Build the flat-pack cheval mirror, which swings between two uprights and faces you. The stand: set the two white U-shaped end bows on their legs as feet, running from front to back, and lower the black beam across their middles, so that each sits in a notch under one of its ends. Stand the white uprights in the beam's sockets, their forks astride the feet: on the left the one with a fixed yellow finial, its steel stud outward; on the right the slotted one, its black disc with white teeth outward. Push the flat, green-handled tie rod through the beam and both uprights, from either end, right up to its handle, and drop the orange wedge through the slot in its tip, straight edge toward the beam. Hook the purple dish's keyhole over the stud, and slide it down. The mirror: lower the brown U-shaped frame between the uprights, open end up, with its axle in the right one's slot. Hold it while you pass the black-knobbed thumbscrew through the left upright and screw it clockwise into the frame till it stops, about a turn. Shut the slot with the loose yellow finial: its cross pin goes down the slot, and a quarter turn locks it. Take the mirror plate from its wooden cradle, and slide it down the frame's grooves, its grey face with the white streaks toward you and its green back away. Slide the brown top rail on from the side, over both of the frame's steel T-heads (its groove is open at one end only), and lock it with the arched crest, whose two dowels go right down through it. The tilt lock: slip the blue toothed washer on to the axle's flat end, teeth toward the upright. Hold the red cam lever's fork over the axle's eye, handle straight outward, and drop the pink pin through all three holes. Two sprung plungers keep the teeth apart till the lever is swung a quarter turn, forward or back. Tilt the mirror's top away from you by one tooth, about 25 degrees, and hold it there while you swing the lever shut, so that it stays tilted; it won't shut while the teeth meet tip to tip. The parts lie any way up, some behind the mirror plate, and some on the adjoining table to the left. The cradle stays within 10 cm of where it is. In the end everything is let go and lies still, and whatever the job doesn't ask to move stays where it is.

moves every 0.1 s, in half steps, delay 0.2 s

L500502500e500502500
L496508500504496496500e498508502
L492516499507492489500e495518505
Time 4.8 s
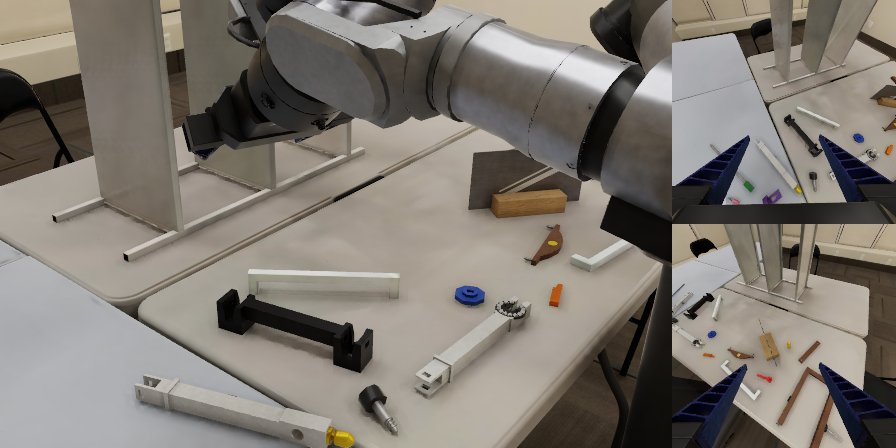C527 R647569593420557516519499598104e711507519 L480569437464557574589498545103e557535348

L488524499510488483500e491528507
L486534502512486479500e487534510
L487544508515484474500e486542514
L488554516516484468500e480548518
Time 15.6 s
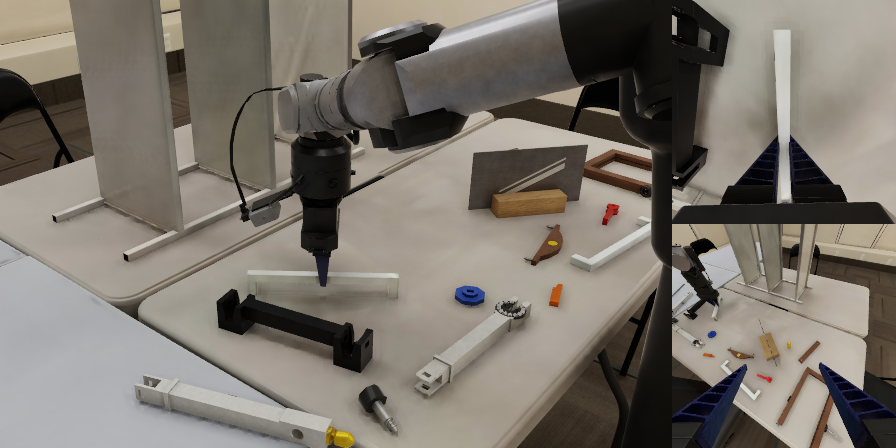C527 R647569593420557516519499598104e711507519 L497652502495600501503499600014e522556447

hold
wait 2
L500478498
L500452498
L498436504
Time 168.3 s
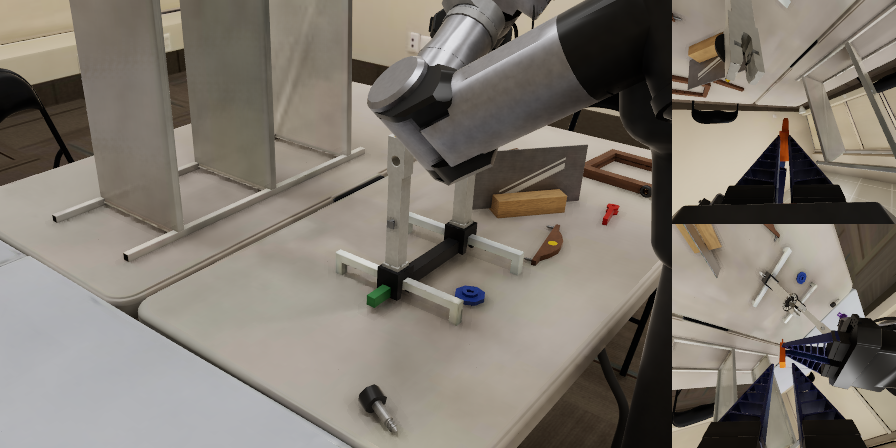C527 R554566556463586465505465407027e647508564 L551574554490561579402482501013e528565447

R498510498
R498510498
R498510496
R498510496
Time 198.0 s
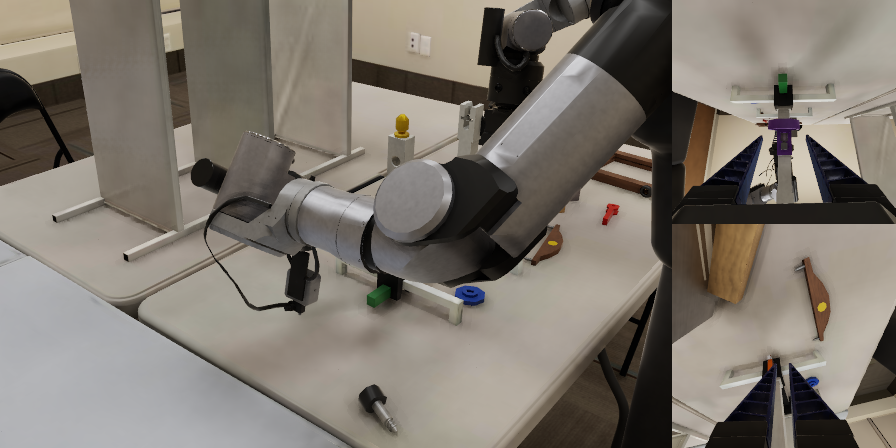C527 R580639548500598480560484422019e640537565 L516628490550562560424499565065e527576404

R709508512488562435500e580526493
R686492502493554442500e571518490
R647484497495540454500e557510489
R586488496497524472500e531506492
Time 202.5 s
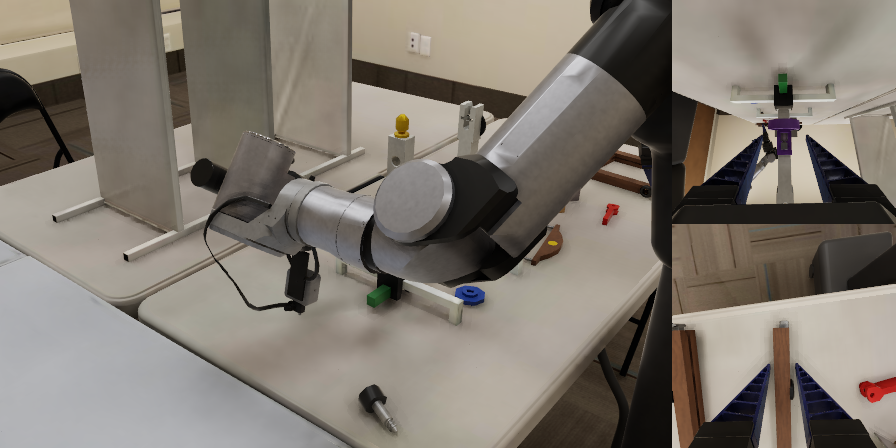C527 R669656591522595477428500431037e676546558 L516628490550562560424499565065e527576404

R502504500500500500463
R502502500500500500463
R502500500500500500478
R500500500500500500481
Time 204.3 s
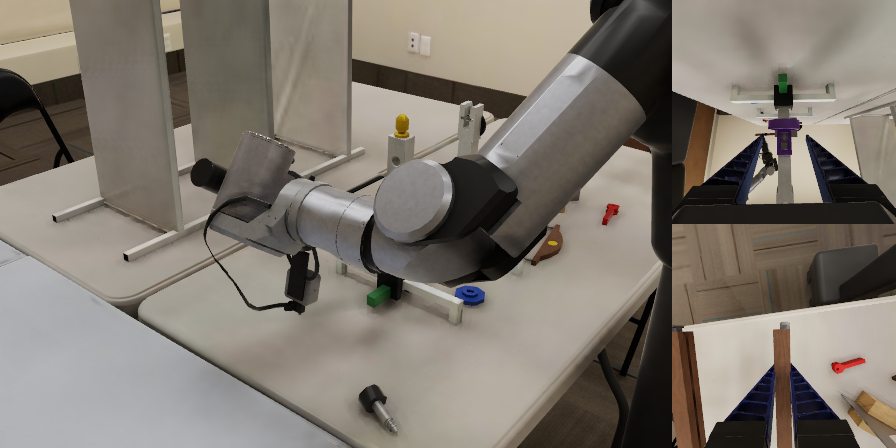C527 R669631591522595477427500431020e683525557 L516628490550562560424499565065e527576404

R500404498
R498404500
R496404502
R496404500
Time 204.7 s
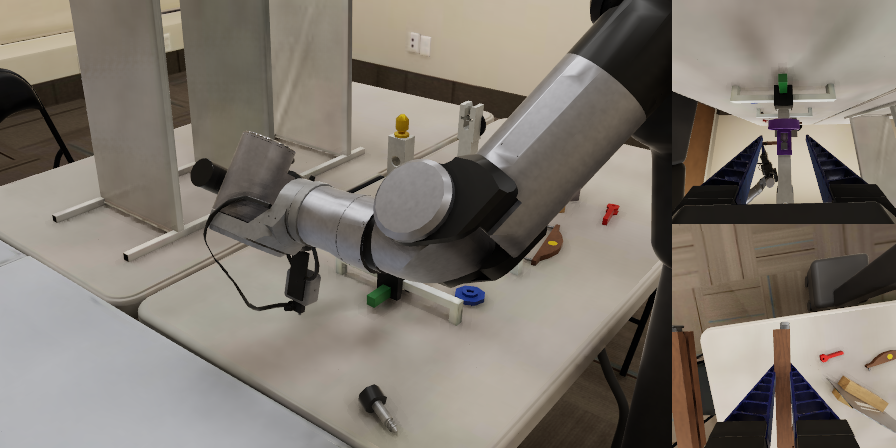C527 R670614591522595477427500431020e684513555 L516628490550562560424499565065e527576404

R498444500
R498482502
hold
hold
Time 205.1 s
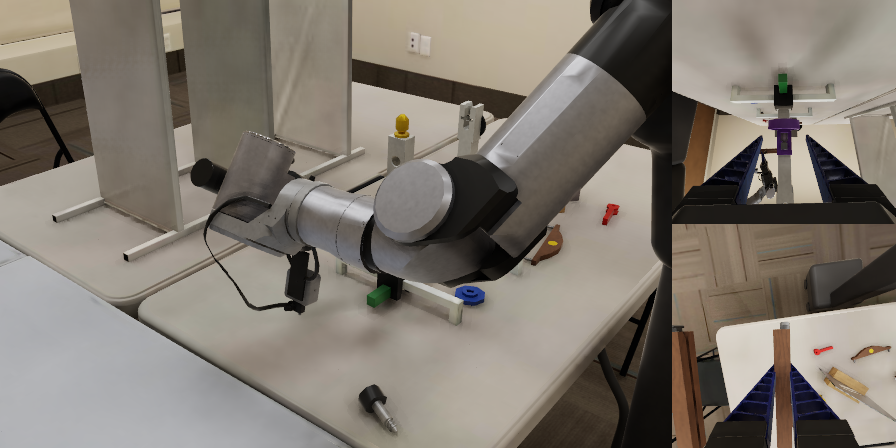C527 R669597591522595477427500431020e684503552 L516628490550562560424499565065e527576404

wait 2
R485504494498502504490e500504502
R449514478493512511490e499516506
R402526455484520520490e496532515
R357526434475526529490e490542521
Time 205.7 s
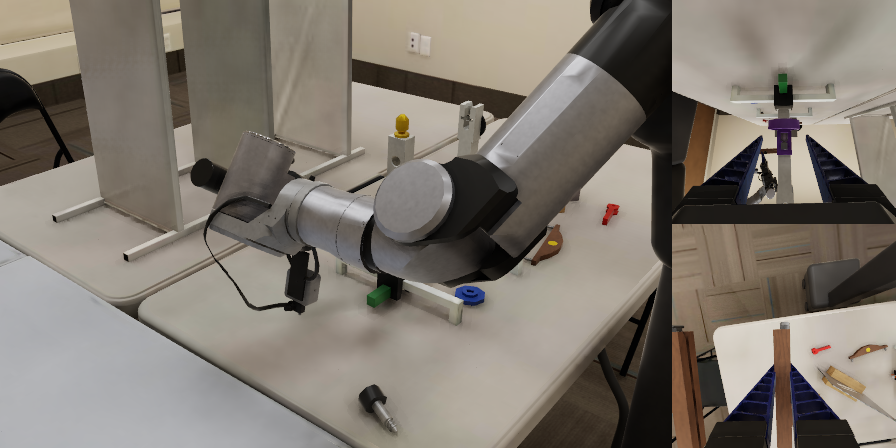C527 R668597591521595476427499432020e684503552 L516628490550562560424499565065e527576404

R327514416468530532490e483548526
R311492399461528529490e471552530
R307468384454524523490e459550531
R316446377450518518490e447544530
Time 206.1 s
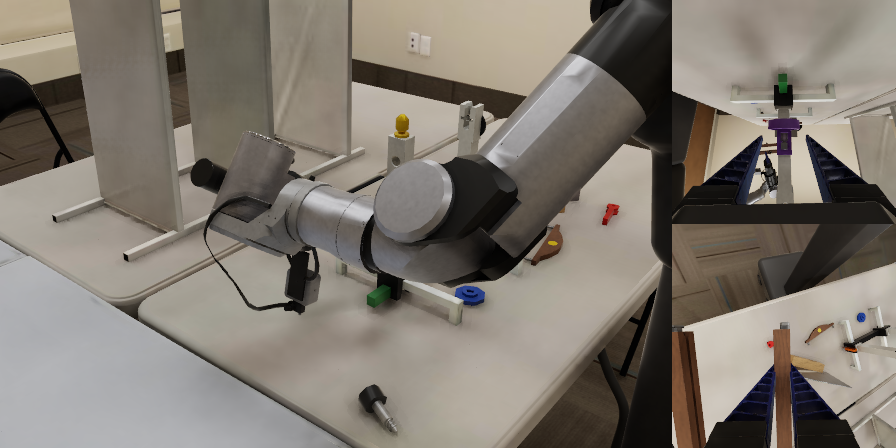C527 R635601575493589455416470454020e681513557 L516628490550562560424499565065e527576404

R340432376451510512490e441538529
R371426382456504505490e440528523
R403428395462500500490e446518518
R434442419471496497490e455512513
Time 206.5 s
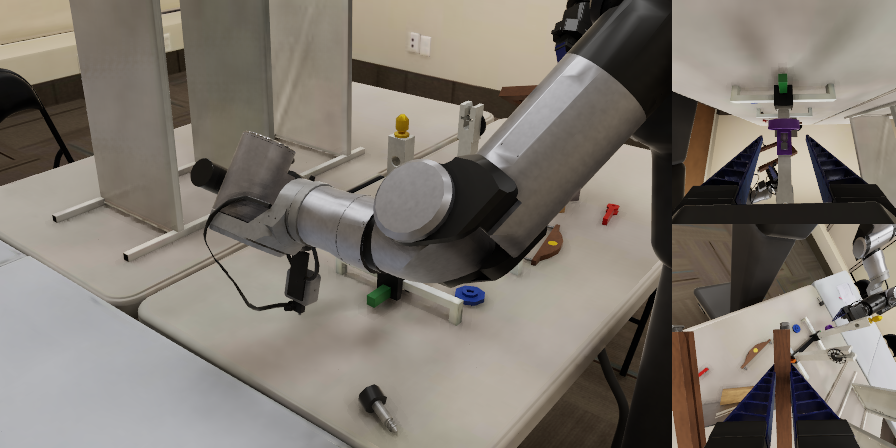C527 R598589550476566429416449481020e671522563 L516628490550562560424499565065e527576404

R466464452483496496490e471506507
R490486481494498499490e490500503
R499498494
hold
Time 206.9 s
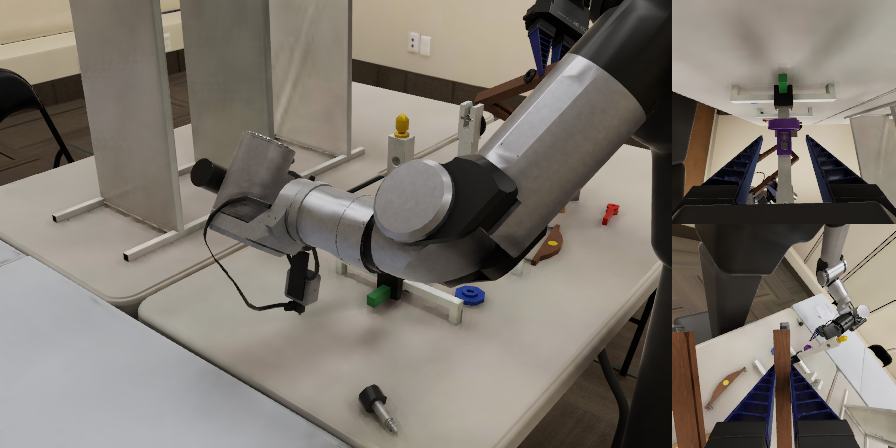C527 R586579536477553418416447489020e663524565 L516628490550562560424499565065e527576404

hold
hold
R489522493498498502490e488516503
R467572480499492508490e461548507
R456614465499488510490e442574505
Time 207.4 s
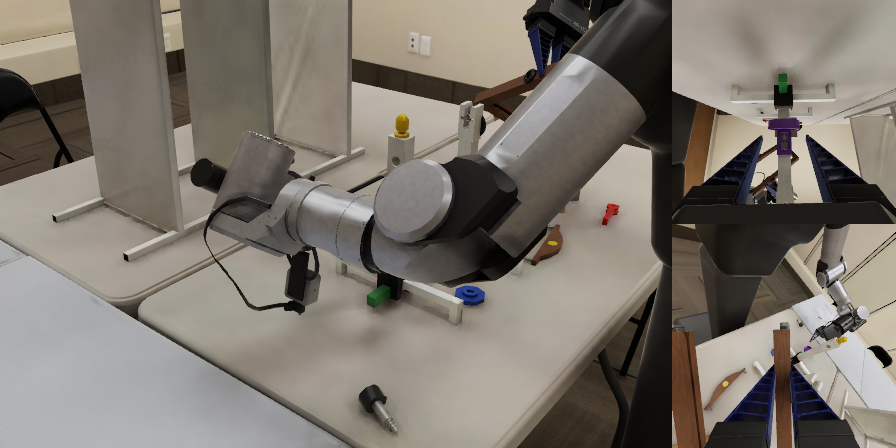C527 R585580535477553418416447489020e661526565 L516628490550562560424499565065e527576404

R466596464499490506490e452564500
R486542484e478530499
R498508500
hold
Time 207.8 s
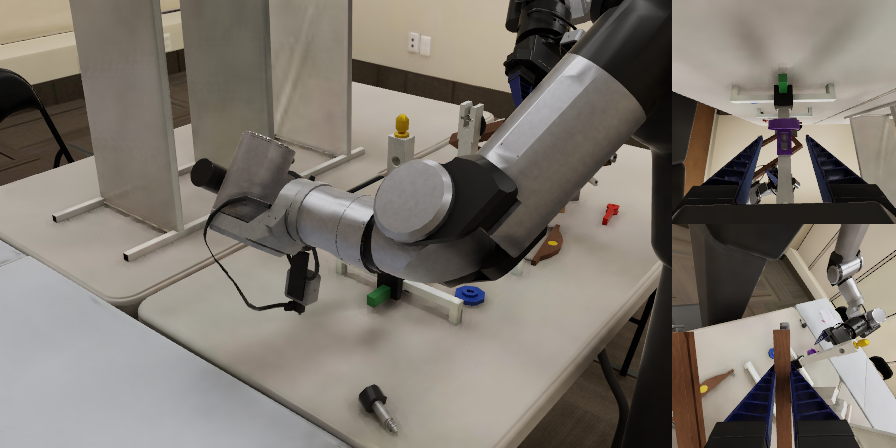C527 R578597529481551416420442483020e654536566 L516628490550562560424499565065e527576404

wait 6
L492486519505504507500e493496511
L478442571513512525500e478482539
L465384633526522547500e462462571
L468334669535528560500e454446592
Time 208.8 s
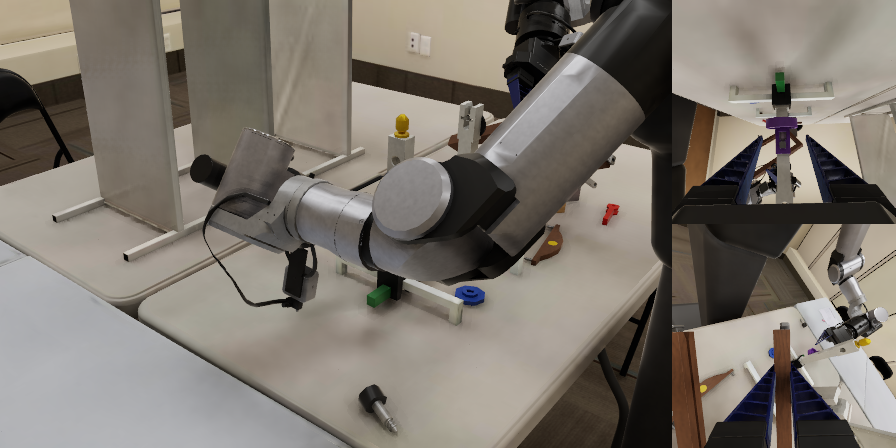C527 R578597529480551416420442483020e653537566 L514626492549563560425495566065e526575407

L481314665536528564500e461436593
L496326635533524557500e471438580
L506380584522516536500e484456550
L506452534508506513500e494482521
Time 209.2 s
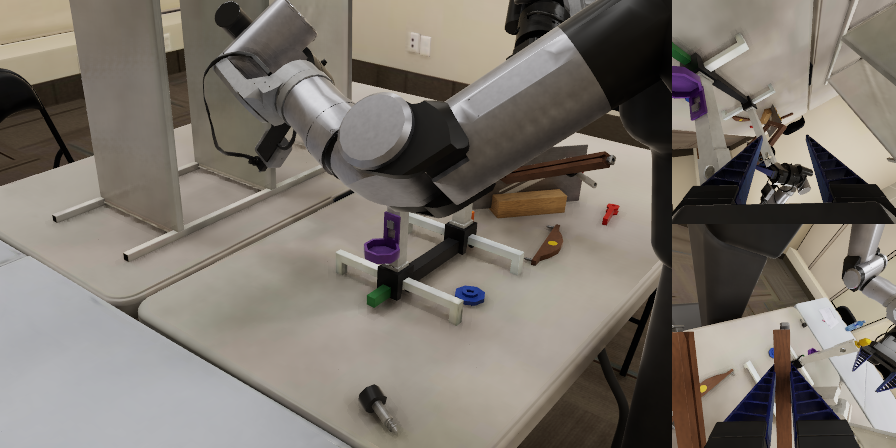C527 R578597529480551416420442483020e653537566 L508598520535566567445457572065e519566421

L503492508
hold
hold
hold
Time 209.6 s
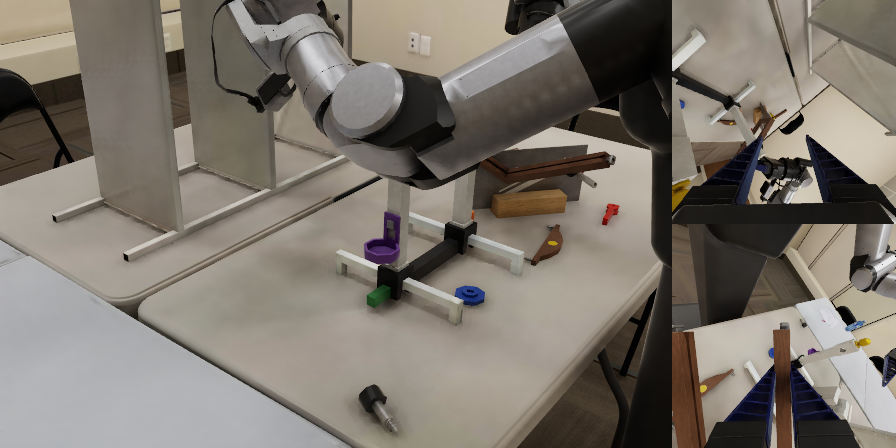C527 R578597529480551416420442483020e653537566 L509583531529565571458442570065e517560428

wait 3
L510500503500502504500e502502500
L536502512501510510500e502502504
L575504519500520518500e503502508
L609506521501530528500e504500514
L639504518504540532500e504500516
L660510507506544532500e504500518
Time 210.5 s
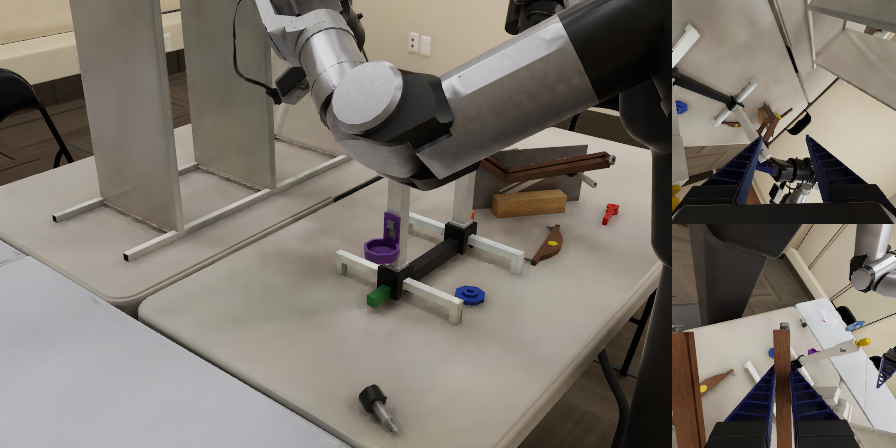C527 R578597529480551416420442483020e653537566 L519584533529568568471439574065e517560429

L672512494508546531500e506500517
L676514475507548527500e506502517
L666514460509546521500e506500515
L643514453508540517500e503500510
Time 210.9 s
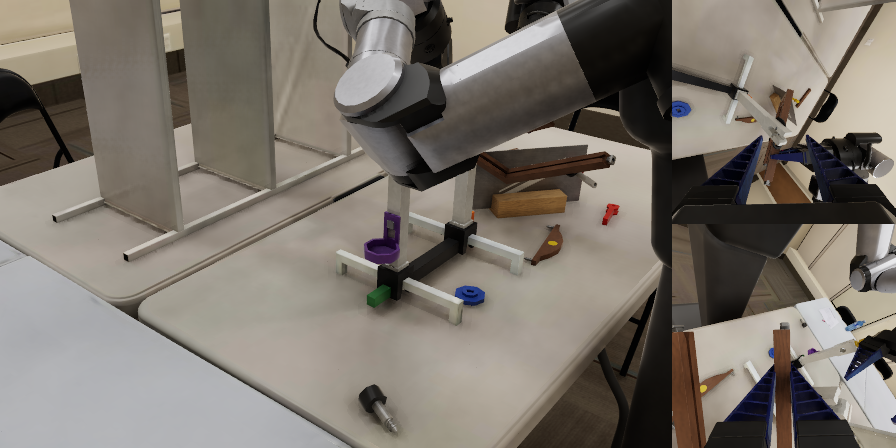C527 R578597529480551416420442483020e653537566 L552587534533572561509434574065e518561432

L609512455507532511500e503500508
L567504470505520505500e502500504
L525502487502508502500e500500502
L506498497
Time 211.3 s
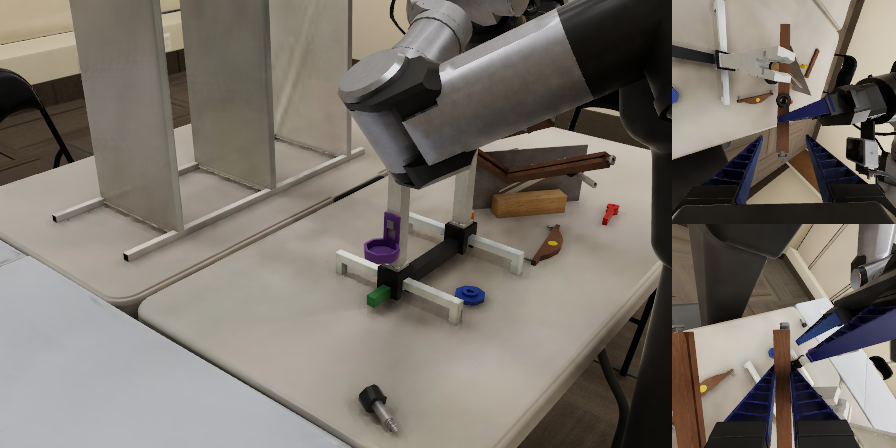C527 R578597529480551416420442483020e653537566 L578590526540573555534432566065e519561435

hold
hold
hold
L504508502500502500472
L507516505500502500472
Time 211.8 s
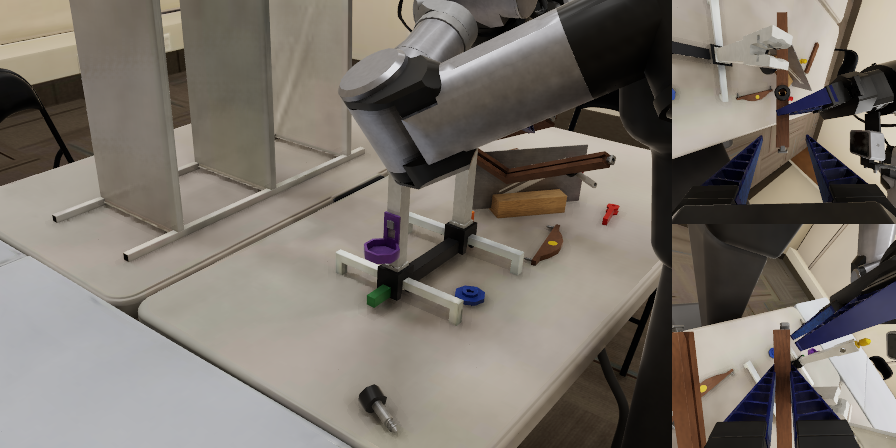C527 R578597529480551416420442483020e653537566 L580589525541573555536432564065e519561435

L507518509500500500485
L507516509
L507514509
L505508505
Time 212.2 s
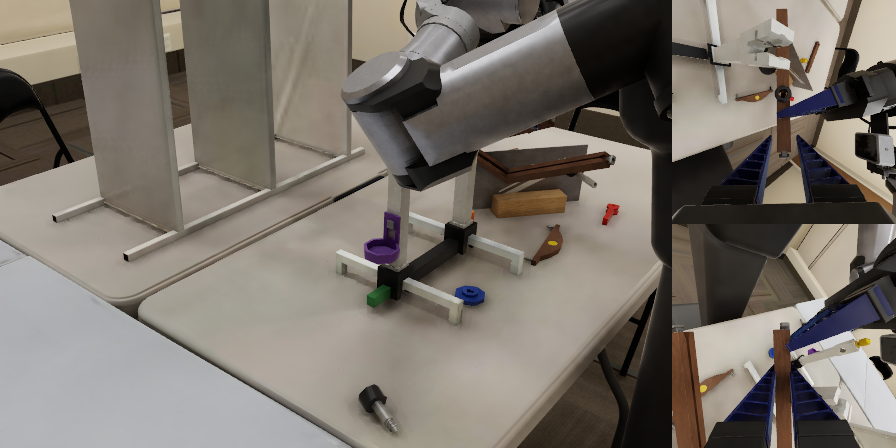C527 R578597529480551416420442483020e653537566 L581592526541573554537432564038e520562435

L504506504
L502508504
L505508505
L505508505
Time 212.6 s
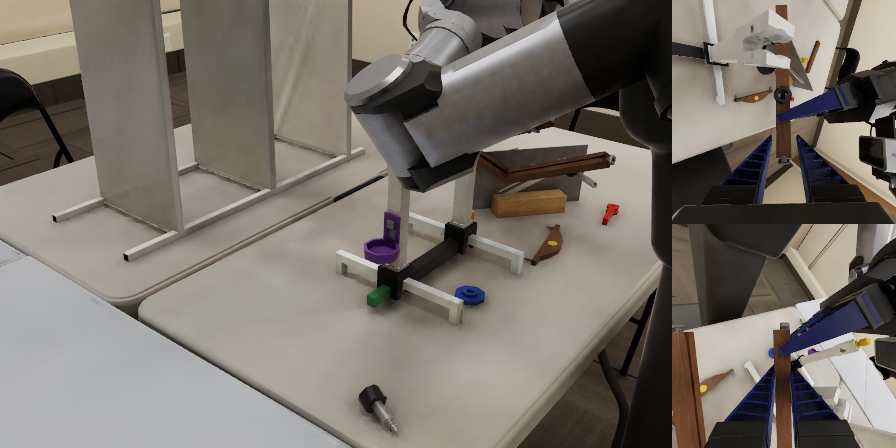C527 R578597529480551416420442483020e653537566 L582593527541573554537432564038e521563436

L505508505
L502506504
L502504502500500500462
L500502502500500500462
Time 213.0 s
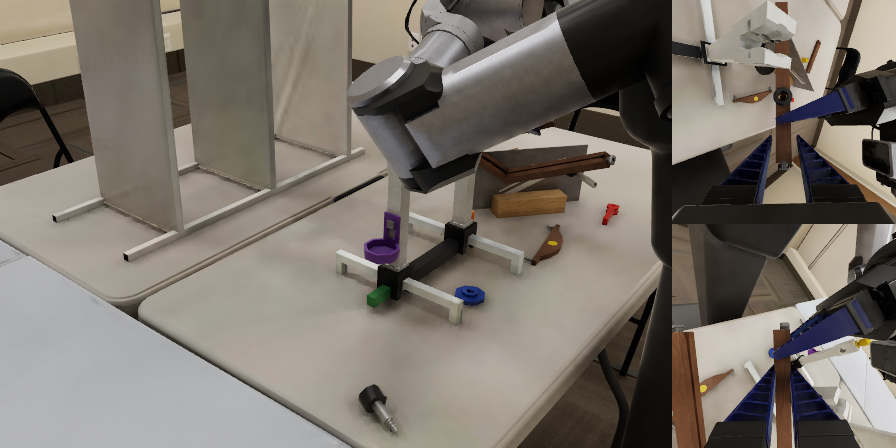C527 R578597529480551416420442483020e653537566 L583595528541573554536432564038e521563437

L500502500500500498478
L500502500500500498481
L500500500500500500481
L500500500500500500481
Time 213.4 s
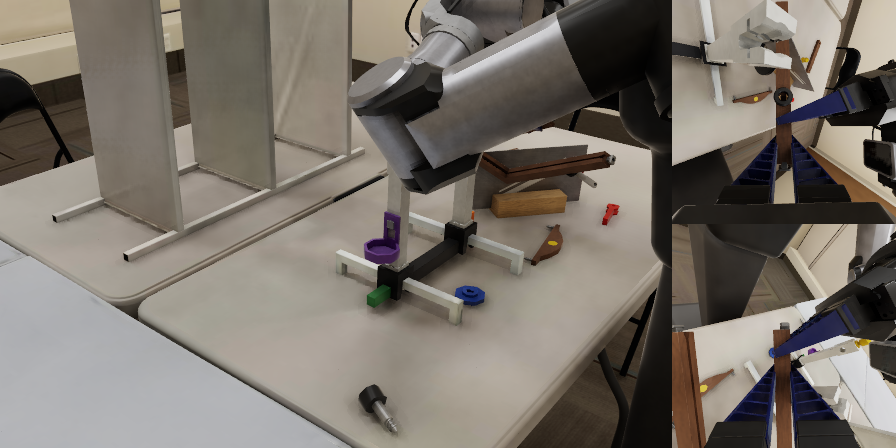C527 R578597529480551416420442483020e653537566 L583595528541573554537432563020e522563437

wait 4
R500500500498500500514
R500500500498500500512
R500500500500500500509
hold
hold
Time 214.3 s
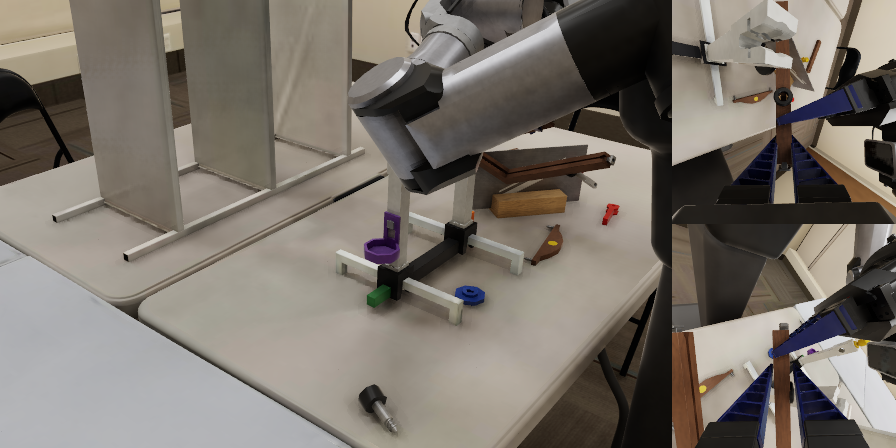C527 R578597529480551416420442484030e653537566 L583595528541573554537432564020e522563437

hold
R501500506
R501496512
R504494516
R504492514
R501492512
R501494510
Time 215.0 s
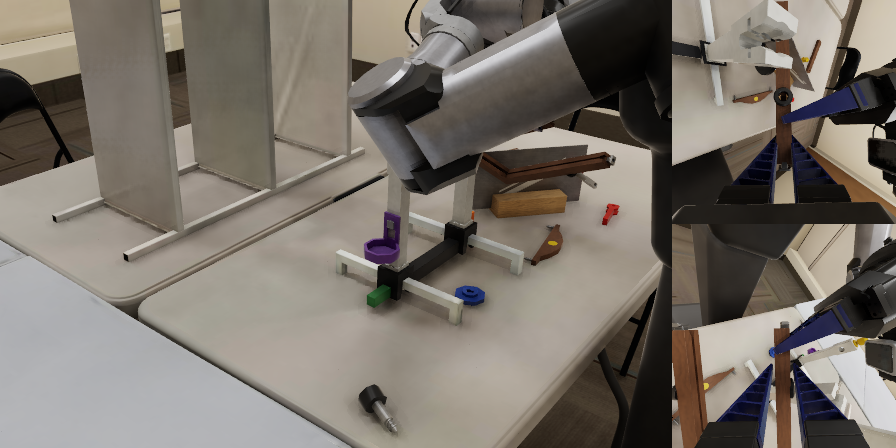C527 R579596531481551416420442483030e653536566 L583595528541573554537432564020e522563437

R501496510
R504488520
R506480532
R503488524
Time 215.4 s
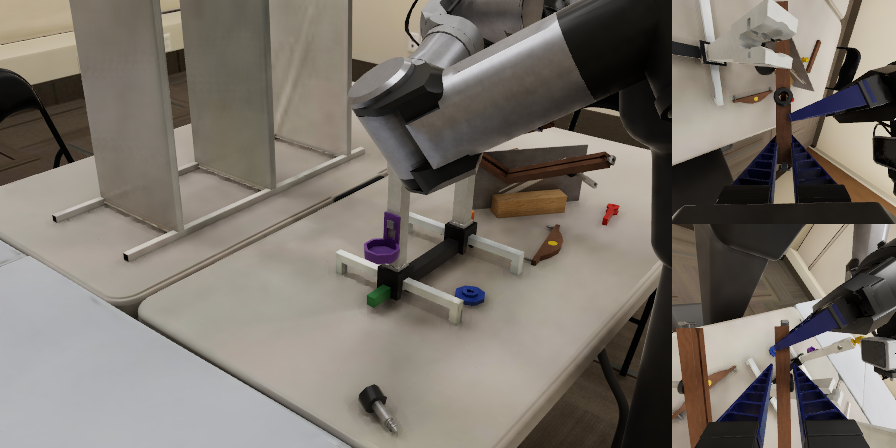C527 R579595533480551416420442483030e653536566 L583595528541573554537432564020e522563437

R499496508
hold
hold
R495488507509494507500e498494500
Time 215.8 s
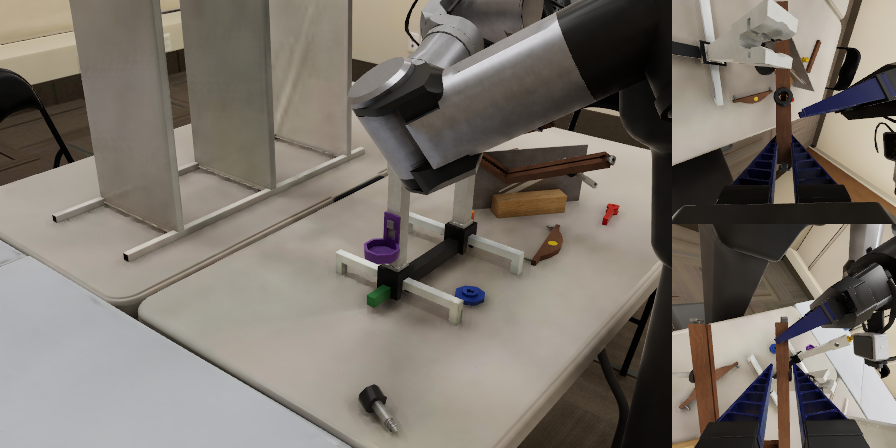C527 R580593537480551416420442483030e653535566 L583595528541573554537432564020e522563437

R478458521532478530500e502474502
R460416539559460555500e508452503
R444382555580452567500e514440500
R441364561589454568500e518438498
R450368554581462559500e520448496
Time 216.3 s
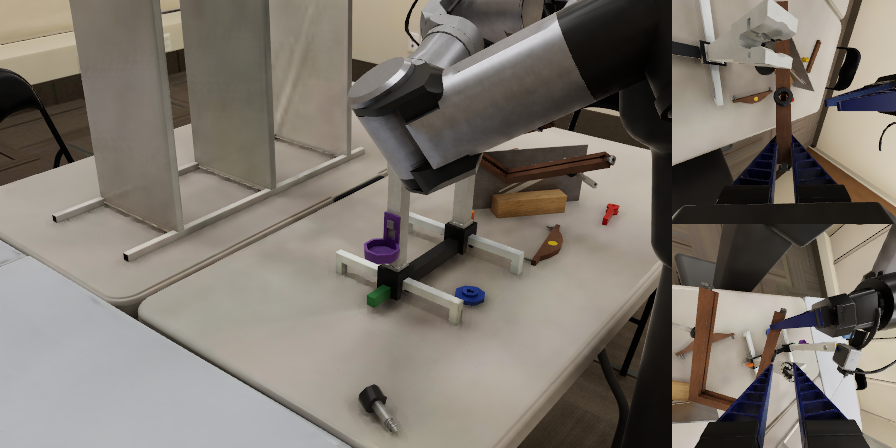C527 R575582543480570432445434449030e654529566 L583595528541573554537432564020e522563437

R468408534555476538500e514466496
R487460510520490516500e506486497
R498494500
R500500500
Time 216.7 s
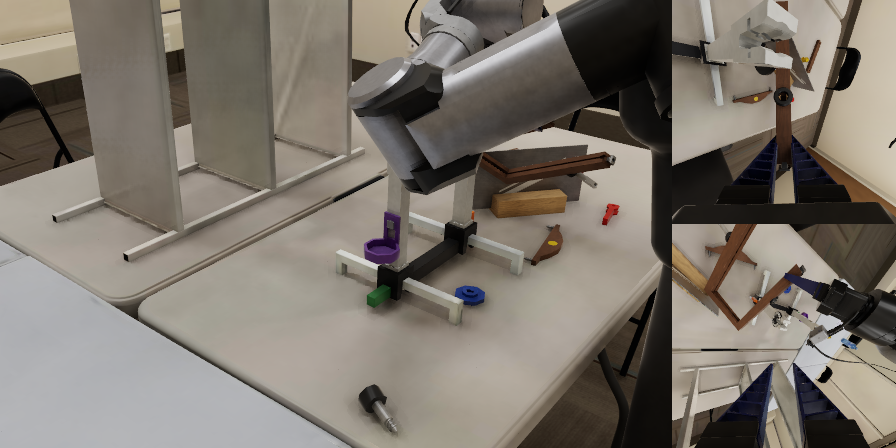C527 R566560553464586464481455413030e657519566 L583595528541573554537432564020e522564437

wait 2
L500498496498498496490e500500496
L501492488492494485490e496502486
L501484476485488472490e491502475
L500474466479482460490e488500463
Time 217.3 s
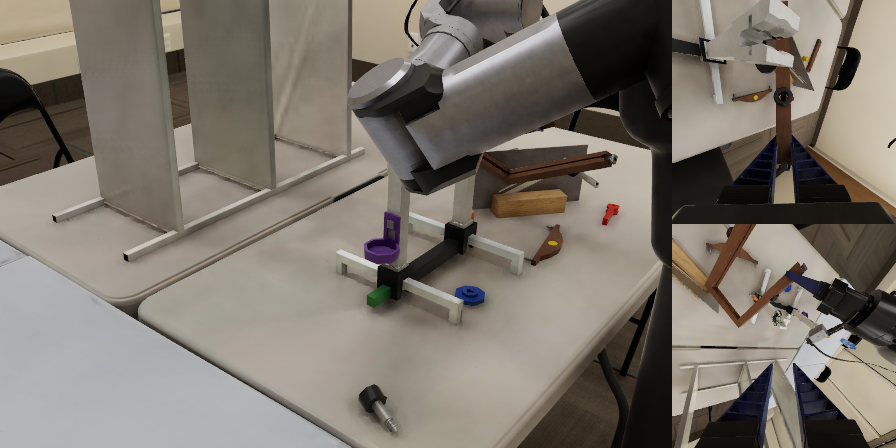C527 R566559553463586464482456412030e657519566 L584595527543573554534432565020e521564436

L499462460474478453490e487500455
L499448456472476447490e486498451
L497434456471476443490e488498447
L491428459471478443490e488496447
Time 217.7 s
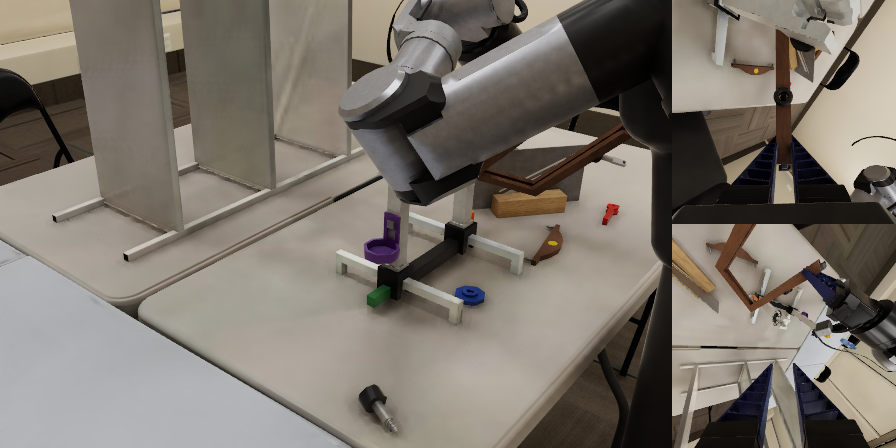C527 R566559553463586464482456412030e657519566 L584588520558565548503439579020e519564429

L488424463473480445490e490494449
L484428468476482450490e492492453
L483436474479486458490e493492461
L486450480484490470490e497494472
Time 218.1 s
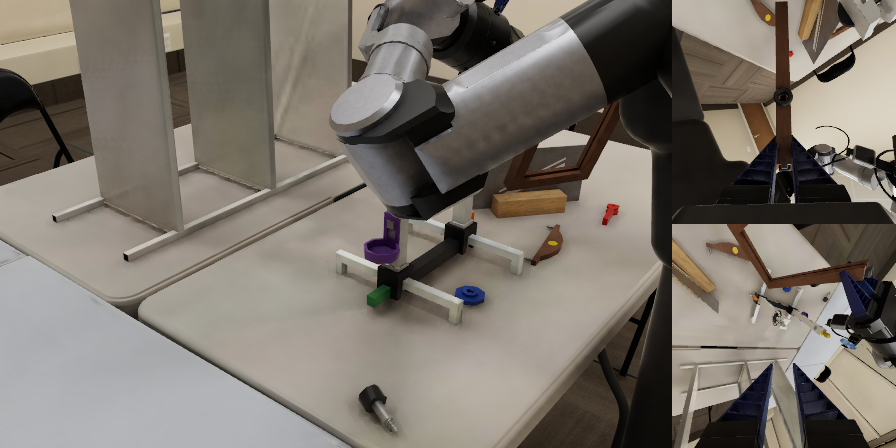C527 R566559553463586464482456412030e657519566 L583572511575547547468463587020e517563418

L491470489492494483490e498496484
L498488496497498494490e499498494
hold
hold
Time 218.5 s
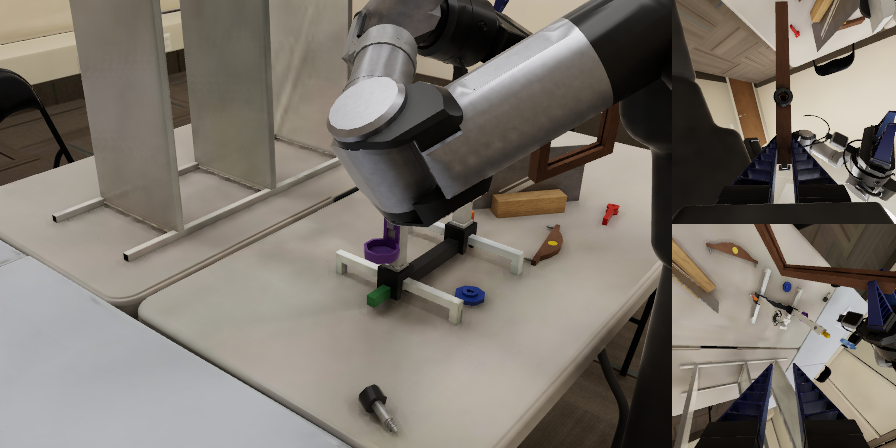C527 R566559553463586464482456412030e657519566 L580564508580536548457478588020e516562412

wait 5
L476506501494492501490e501500490
L416520504484474502490e500496466
L349536498472456503490e501492439
L313544484466446502490e504488429
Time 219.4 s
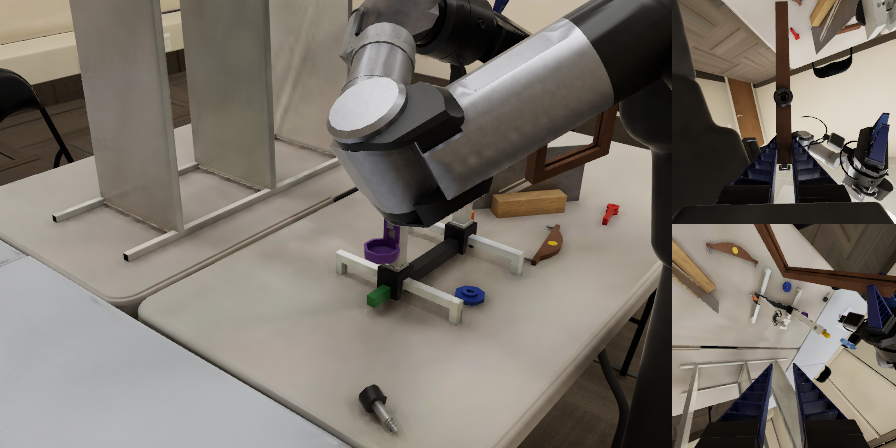C527 R566559553463586464482456412030e657519566 L576564508577538550453482586020e516561410

L327538470468448502490e506486435
L384526471478464501490e505490455
L452510486492484499490e504496479
L489504495
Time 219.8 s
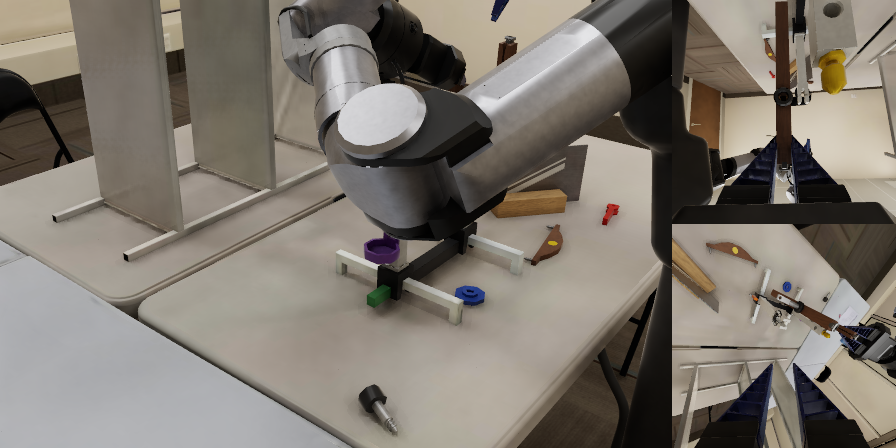C527 R566559553463586464482456412030e657519566 L543572504557553564426498568020e516559399

hold
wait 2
L493502505
L487502512500502500490
L484502514
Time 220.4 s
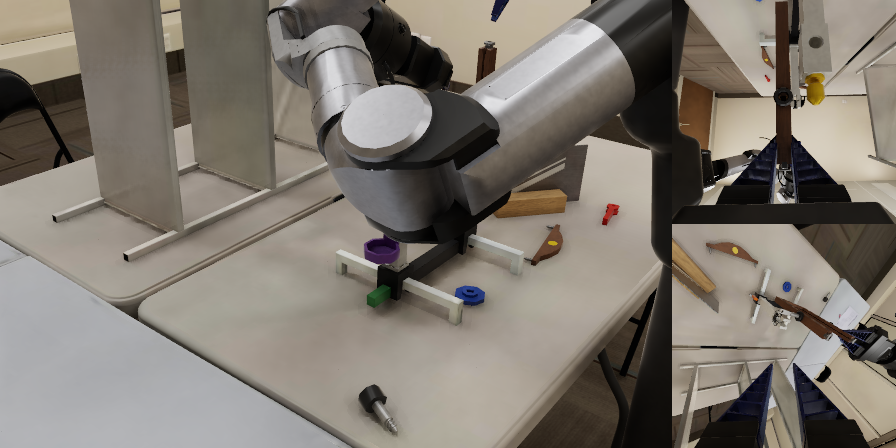C527 R566559553463586464482456412030e657519566 L539573503554554565423500564020e517558397

L482500516
L484500514
L487500512
L491500509
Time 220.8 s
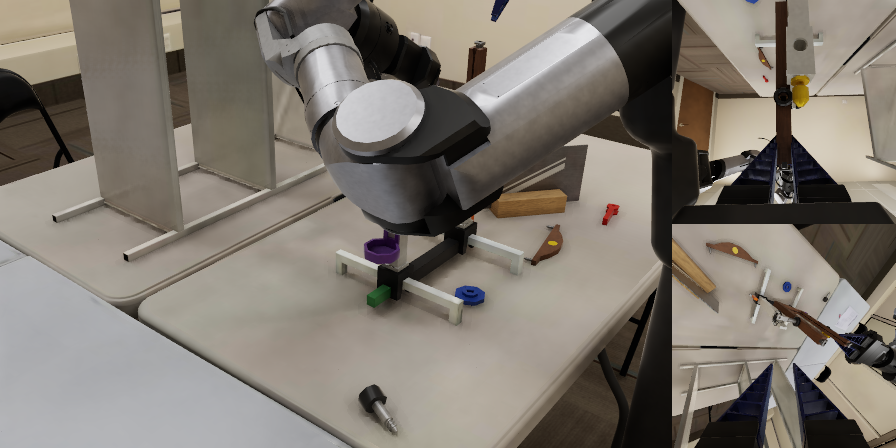C527 R566559553463586464482456412030e657519566 L536573505554554564424499565020e516558400

L497500506
L497500506
L495500507
L493500507
